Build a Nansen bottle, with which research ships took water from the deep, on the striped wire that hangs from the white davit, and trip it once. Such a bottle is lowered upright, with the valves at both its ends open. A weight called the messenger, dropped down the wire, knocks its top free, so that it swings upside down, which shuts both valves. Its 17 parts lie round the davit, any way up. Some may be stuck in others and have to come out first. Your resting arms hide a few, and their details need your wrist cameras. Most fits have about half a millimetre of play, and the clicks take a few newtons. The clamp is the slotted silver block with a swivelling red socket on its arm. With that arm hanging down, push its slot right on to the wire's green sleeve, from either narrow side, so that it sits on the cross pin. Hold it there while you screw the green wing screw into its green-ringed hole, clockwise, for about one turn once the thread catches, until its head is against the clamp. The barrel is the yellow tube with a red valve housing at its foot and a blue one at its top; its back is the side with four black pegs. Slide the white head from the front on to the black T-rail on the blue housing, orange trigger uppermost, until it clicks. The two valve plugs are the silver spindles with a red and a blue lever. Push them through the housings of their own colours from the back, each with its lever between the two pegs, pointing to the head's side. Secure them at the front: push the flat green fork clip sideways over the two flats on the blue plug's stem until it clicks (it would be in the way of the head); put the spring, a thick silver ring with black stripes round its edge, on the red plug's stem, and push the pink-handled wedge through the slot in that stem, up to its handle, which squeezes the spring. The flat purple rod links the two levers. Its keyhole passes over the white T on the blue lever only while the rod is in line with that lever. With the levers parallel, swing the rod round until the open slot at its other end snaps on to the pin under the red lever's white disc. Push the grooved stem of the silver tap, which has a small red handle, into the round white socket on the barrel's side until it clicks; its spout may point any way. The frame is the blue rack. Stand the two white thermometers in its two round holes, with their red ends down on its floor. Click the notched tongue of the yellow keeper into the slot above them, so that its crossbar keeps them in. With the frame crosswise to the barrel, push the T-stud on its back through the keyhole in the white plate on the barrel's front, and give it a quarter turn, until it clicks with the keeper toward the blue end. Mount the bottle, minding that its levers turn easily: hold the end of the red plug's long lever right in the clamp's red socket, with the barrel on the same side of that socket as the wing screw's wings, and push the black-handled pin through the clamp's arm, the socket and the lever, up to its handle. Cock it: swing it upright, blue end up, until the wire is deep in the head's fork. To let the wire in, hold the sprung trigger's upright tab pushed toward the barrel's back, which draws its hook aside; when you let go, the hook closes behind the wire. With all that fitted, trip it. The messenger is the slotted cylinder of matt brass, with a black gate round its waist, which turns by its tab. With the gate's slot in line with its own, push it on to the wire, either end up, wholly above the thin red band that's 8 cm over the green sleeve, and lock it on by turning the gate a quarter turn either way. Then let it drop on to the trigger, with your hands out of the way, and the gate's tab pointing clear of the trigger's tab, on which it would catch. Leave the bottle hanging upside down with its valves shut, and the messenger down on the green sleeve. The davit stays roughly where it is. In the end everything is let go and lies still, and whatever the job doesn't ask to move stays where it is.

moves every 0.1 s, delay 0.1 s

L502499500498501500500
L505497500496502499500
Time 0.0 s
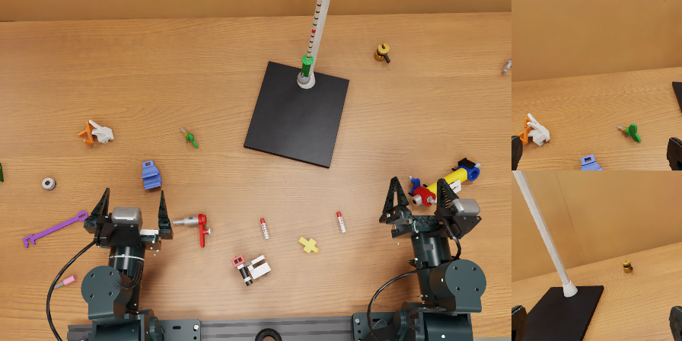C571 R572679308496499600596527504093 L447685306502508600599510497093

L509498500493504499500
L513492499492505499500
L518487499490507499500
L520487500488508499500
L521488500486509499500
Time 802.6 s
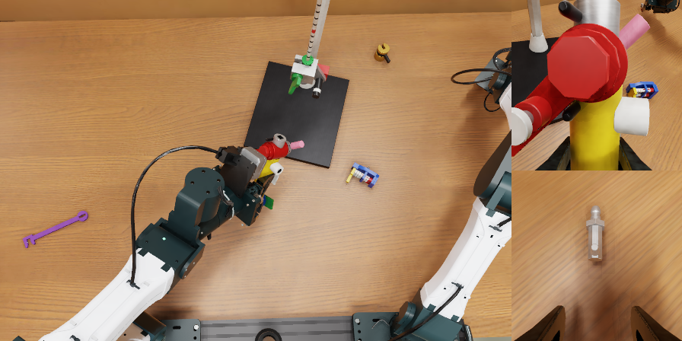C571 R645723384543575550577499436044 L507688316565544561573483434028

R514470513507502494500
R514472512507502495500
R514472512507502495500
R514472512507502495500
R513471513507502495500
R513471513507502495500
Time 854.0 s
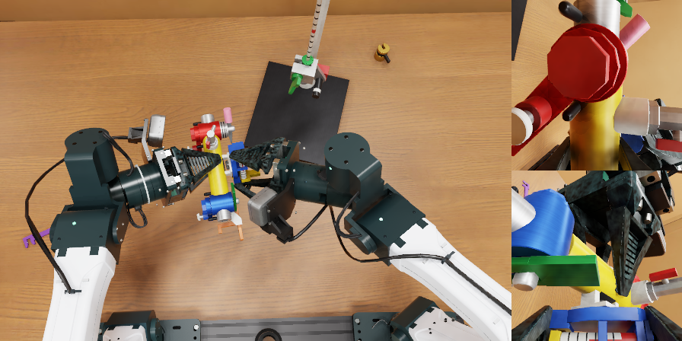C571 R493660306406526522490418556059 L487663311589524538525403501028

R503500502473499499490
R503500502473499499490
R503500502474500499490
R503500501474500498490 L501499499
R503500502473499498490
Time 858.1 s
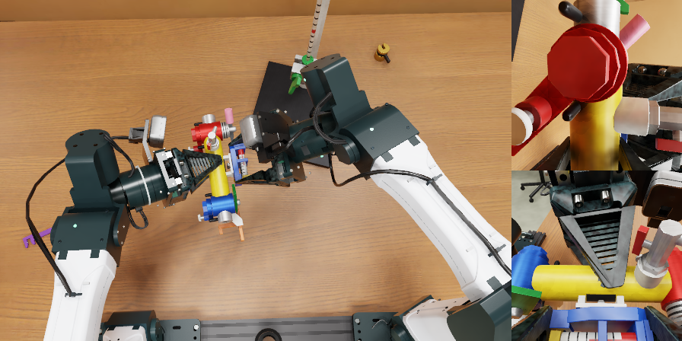C571 R493658308410542485481494598060 L487663310589523538526403499028

R503495499502501500507
R502485499504500500500
R503483500503500500500
R502481501504500501500
R502482503504500501500
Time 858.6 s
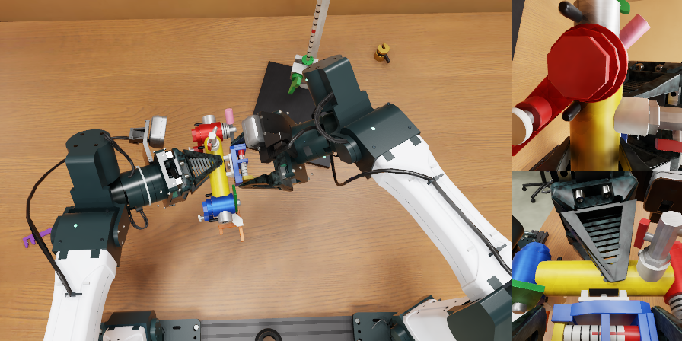C571 R494658308411542485482496598068 L487663310589523538526403499028

R503483502502499500500
R505475500505499501500
R506471498508499503500
R510483495509499502500
R514492491509498501500
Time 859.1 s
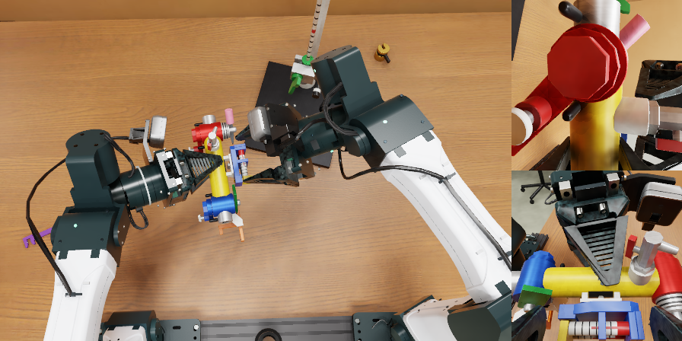C571 R496653309411543487483495598068 L487663310589523538526403499028

R517495488515498501500
R519500487520498502500
R521504485525497503500
R523508483527497502500
R524514482528497501476 L503499502498502500490
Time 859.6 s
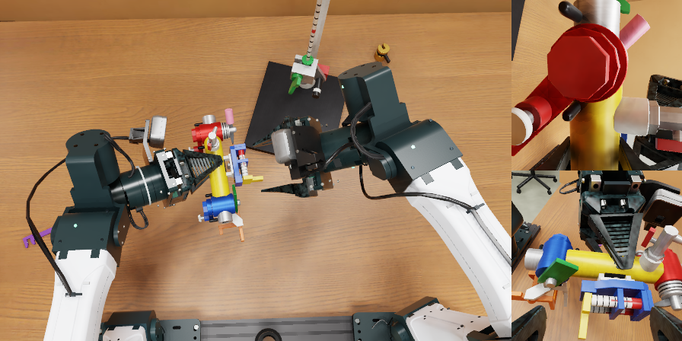C571 R504653303409540494482473595068 L487663310589523538526403499028

R523517482528497500476 L506499504496503500490
R523520482528498500489 L506503505492502500490
R522522483529498499500 L507503504492501500490
R518524485527498498500 L507509504488500501490
R513525487525498498500 L508515506483499501490
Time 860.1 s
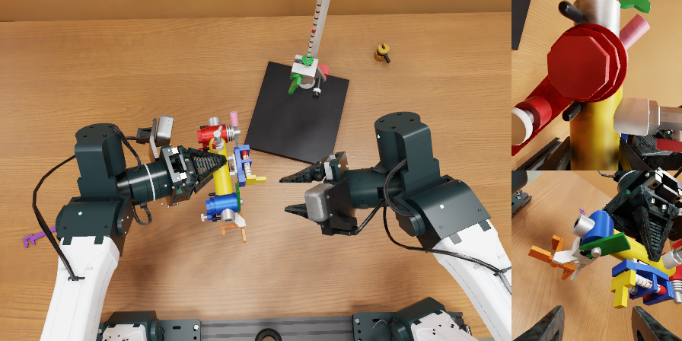C571 R513661294407537505481442579045 L489667311590528533526404511028

R505524490520498497500 L508520506480499502490
R499522490516498497500 L508521506479499503490
R494518495510499497500 L509522504479499503490
R491516497504500497500 L510521504480499503490
R492513500501501497500 L510522501478499504490
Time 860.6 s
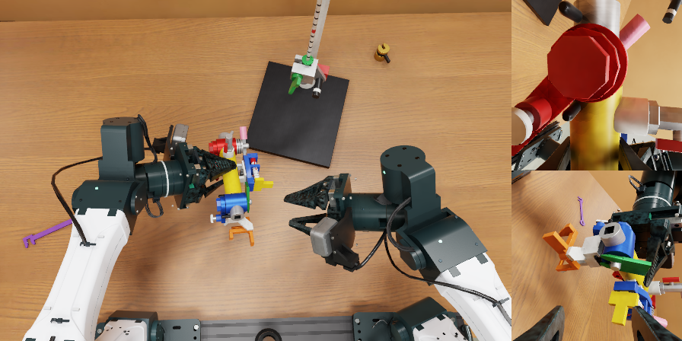C571 R513668291407535509479427566045 L493680312589540522529413540028

R493512501499502496500 L509521500478499504490
R495510501498502496500 L506512501486499503490
R496508501498502497500 L506510500488499503490
R497506500 L506508499489499502490
R498505499 L507509498488500502490
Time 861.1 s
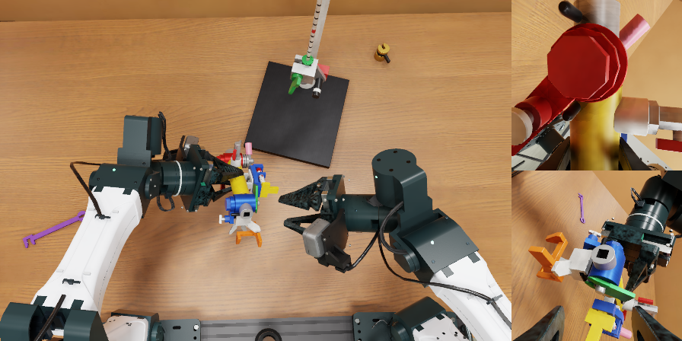C571 R512670292407536510479428566045 L495688311586549513533426559028

R498505499 L505506498490500502490
R498504499500500498500 L504503499492500501490
R498503499 L504502499494500501490
R499502499 L505503498494500501490
R499501499501500498500 L505503497493500501490
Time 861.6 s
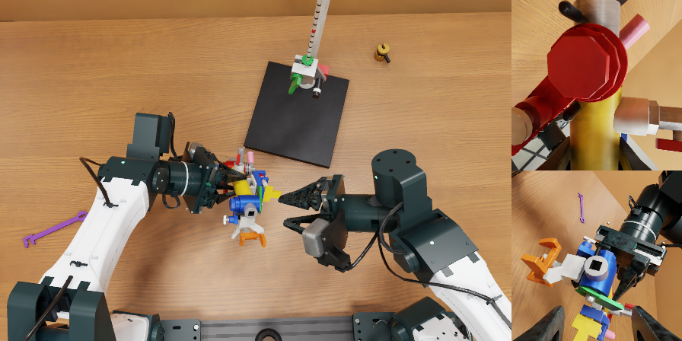C571 R512670292407536510479428566045 L496692310585552508535434567028

L504503497493500501490
R499499499502500499500 L504503498493500501490
L503500499495500500490
L503498500497500500490
L503496500
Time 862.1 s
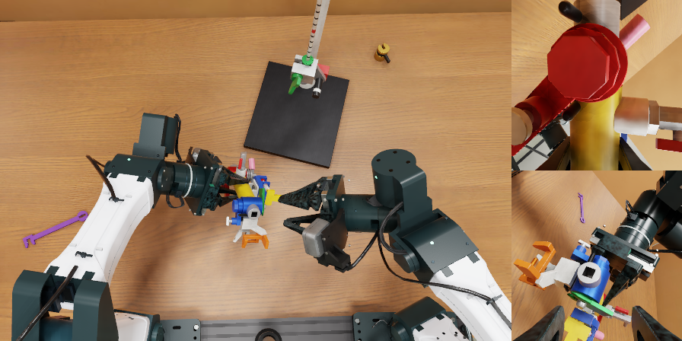C571 R512670292407536510479428566045 L497695309584555505535440571028

L503496500
L503495500
L503495500
L503495500
L503495500
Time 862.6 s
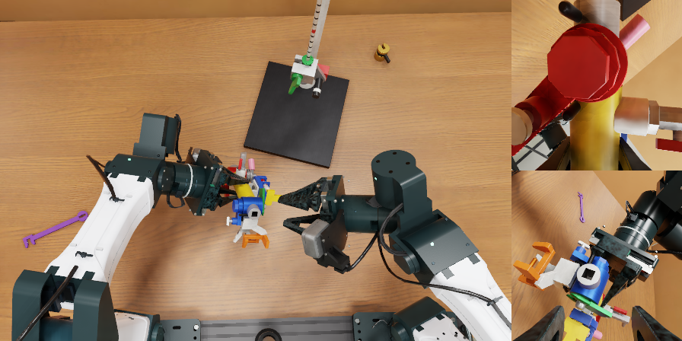C571 R512670292408536511479427565045 L497695309583555505535440572028

L503495500
L503495500
L502496500
L501497499
L501498499
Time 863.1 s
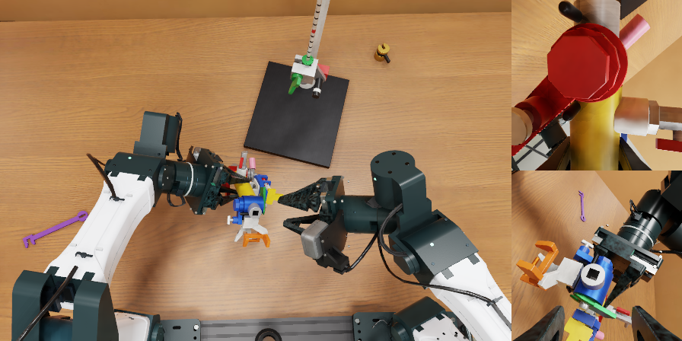C571 R512670291408537511479427565045 L497694309583555504536440572028

hold
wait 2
R498500500
R497501500
R494505501
R492507502500500502500
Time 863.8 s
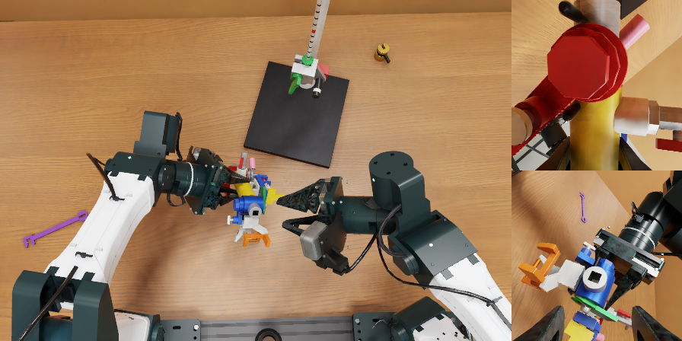C571 R511669291407536511478426563045 L497694309583555504536441572028

R493511501
R495518500494501499500
R495519500494501499500
R495518501494501499500
R496518501494502499500
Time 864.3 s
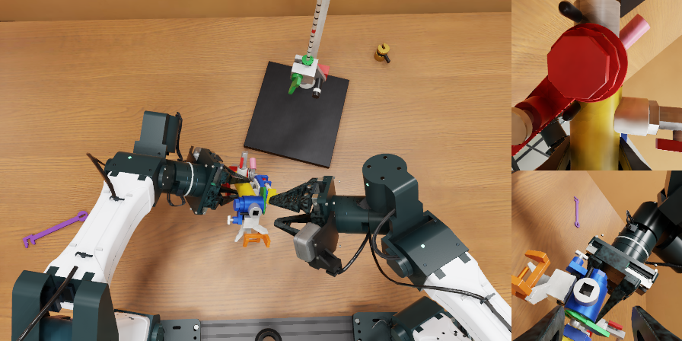C571 R508670291406533510479423561045 L497694309584554504535440572028

R496517501494502499500
R496517501494502499500
R498516501494501499500
R500515500495502498500
R501513500495501499500
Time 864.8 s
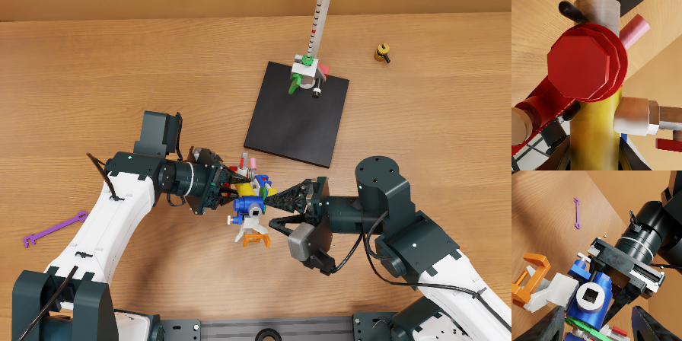C571 R506672291406533510480424562045 L497694309584554504535440572028

R501512500496501499500
R501511500496501499500
R501511500495501499500
R501511500496501499500
R501511500496501499500
R501511500496501499500
R501511500496501499500
R501511500496501499500
R501509500496501499500
